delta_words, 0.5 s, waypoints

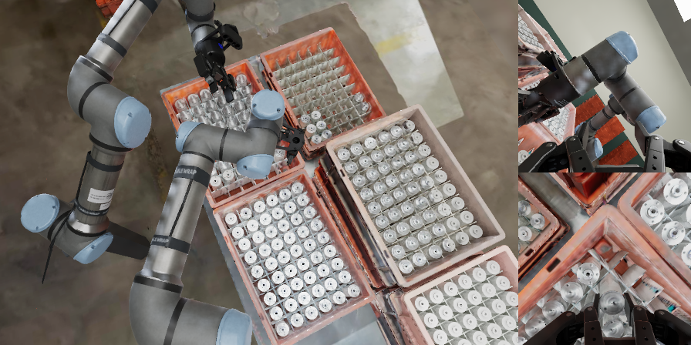R 24 1035 386, 1 100 -2, -33 -1 -94, 35. L -96 844 483, 28 -14 -95, -55 -83 -4, 63. Camera 1265, 0 95 30, 100 0 0

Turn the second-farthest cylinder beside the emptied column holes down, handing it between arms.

R down 19 tipaway 0 close 34 L right 0 tipright 1 close 1
